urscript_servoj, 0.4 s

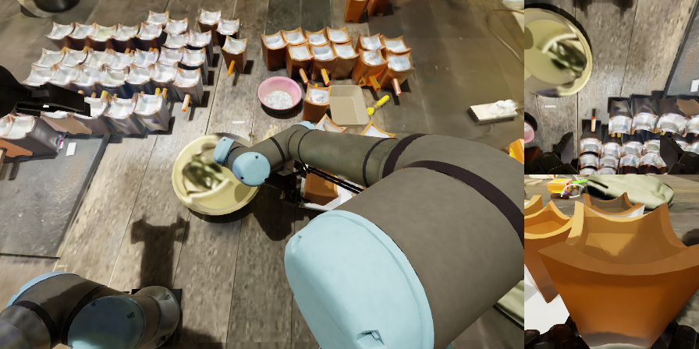R joints 120 -64 111 -92 -130 -33, 352 -150 64, -15 -82 -54, -98 18 0, 78. L joints 73 -126 113 -103 -83 -15, 371 369 422, 46 0 -89, -2 100 -1, 88. Camera 78 4 770, 42 0 -91, 0 -100 0
servoj([2.0862, -1.1221, 1.9295, -1.6119, -2.2730, -0.5724]) # right
rq_move(29) # right
servoj([1.2797, -2.2031, 1.9640, -1.8009, -1.4520, -0.2636]) # left
rq_move(0) # left

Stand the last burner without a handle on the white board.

servoj([2.0873, -1.0884, 1.9384, -1.6517, -2.2732, -0.5710]) # right
rq_move(147) # right
